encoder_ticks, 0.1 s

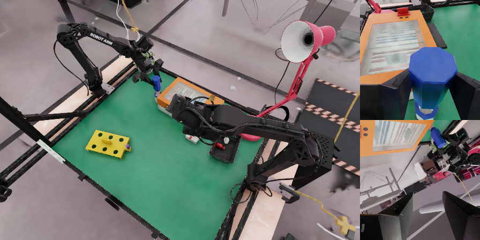R joints 22 77 79 -53 55 -106, 21 -121 336, 63 64 -44, -47 76 44, 34. L joints 53 82 40 -11 53 48, 161 160 150, -19 -86 -46, -97 23 -2, 38. Camera -389 -344 914, 46 31 -83, 55 -83 0
2298,2923,2951,1446,2673,846,34,2648,2979,2503,1923,2649,2590,38

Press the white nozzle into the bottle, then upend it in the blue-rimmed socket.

2298,2923,2951,1446,2673,846,34,2649,2999,2487,1957,2651,2589,0
